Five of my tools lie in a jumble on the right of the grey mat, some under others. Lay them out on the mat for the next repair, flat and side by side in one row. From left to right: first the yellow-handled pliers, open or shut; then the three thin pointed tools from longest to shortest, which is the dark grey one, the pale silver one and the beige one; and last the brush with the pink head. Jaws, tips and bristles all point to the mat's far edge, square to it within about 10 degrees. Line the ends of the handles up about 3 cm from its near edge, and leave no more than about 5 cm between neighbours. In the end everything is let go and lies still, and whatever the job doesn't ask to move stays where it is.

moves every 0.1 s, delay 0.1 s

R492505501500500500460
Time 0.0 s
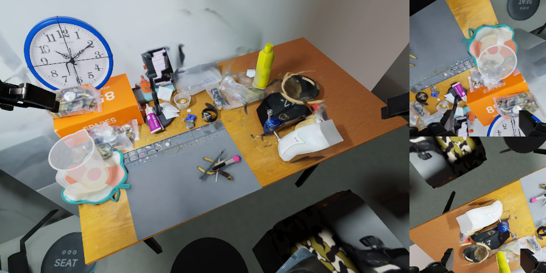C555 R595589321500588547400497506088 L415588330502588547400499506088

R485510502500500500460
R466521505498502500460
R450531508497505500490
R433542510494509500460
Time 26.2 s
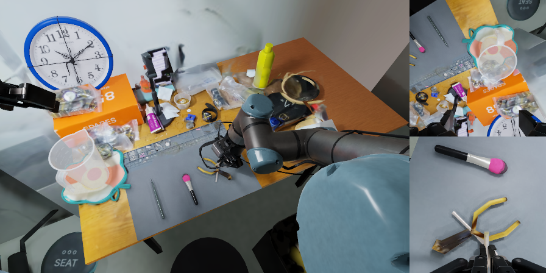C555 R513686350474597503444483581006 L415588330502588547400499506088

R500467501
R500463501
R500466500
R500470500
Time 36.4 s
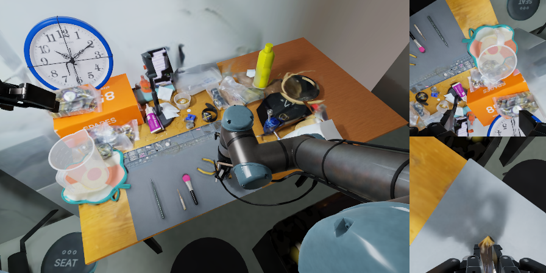C555 R516688339497600502448500415021 L415588330502588547400499506088

R499474499
R499468500
R499463500
R499467500
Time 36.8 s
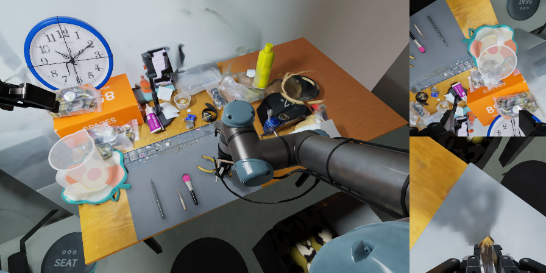C555 R516682339497600502447500415021 L415588330502588547400499506088

R499471499
R499478499
R499483499
R499489499
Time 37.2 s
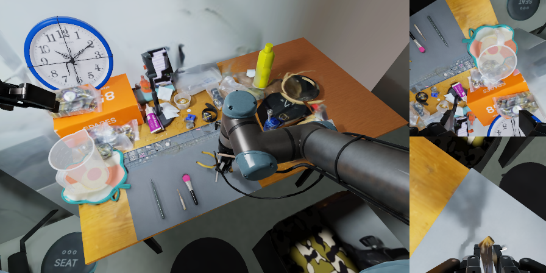C555 R516675339497600502447500415021 L415588330502588547400499506088

R499493499
R499496499
R499498500
hold
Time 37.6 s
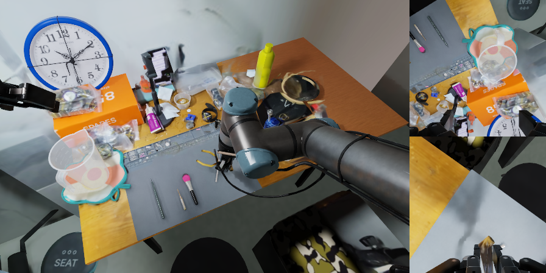C555 R516673339497600502447500415021 L415588330502588547400499506088

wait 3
R495501498
R490502497500498500490
R477502493500491500490
R466502491500483500490
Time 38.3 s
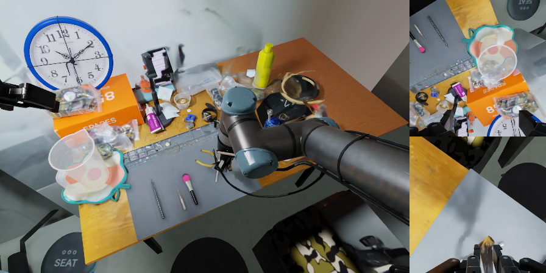C555 R515673339497600502448500414021 L415588330502588547400499506088

R451503487499463500490
R439503484499446500490
R431504481498432499490
R426504479498423499490
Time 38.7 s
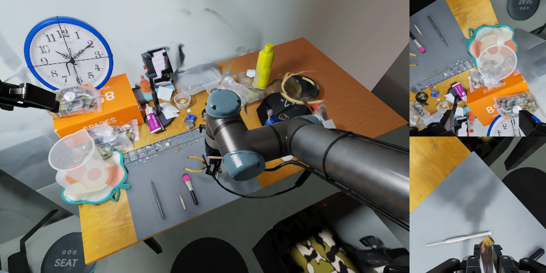C555 R503674336496600500478500402021 L415588330502588547400499506088

R424504478498418499490
R423504478498416499490
R423504478499415499490
R423504478499414498490
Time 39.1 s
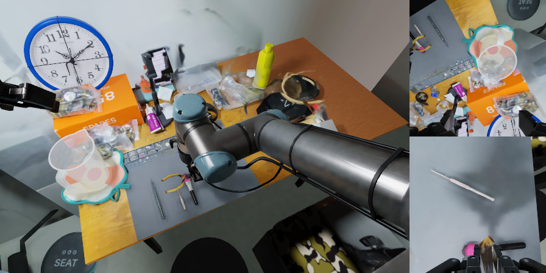C555 R484674331498600497545498411021 L415588330502588547400499506088

R423504478500414498490
R423504478500414498490
R423504478500414498490
R423504478500415498490
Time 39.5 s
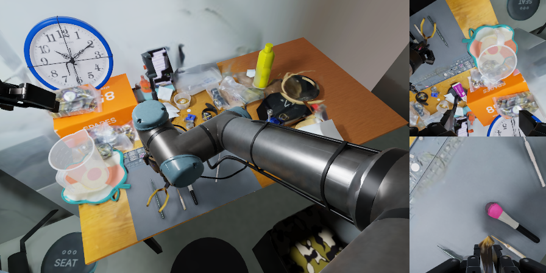C555 R466675326502600497593497462021 L415588330502588547400499506088

R426511479500427498490
R429517480500439499490
R446526485500459499490
R461532489500475499490
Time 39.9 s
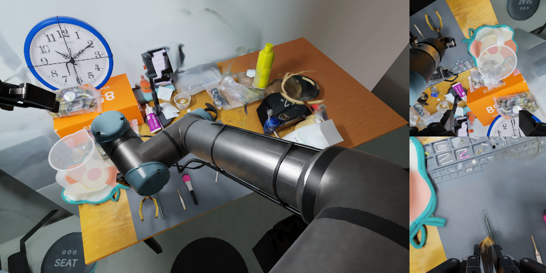C555 R448677321504600499598496520021 L415588330502588547400499506088

R477531493500487500490
R487529496500494500490
R494524498500497500490
R497520499
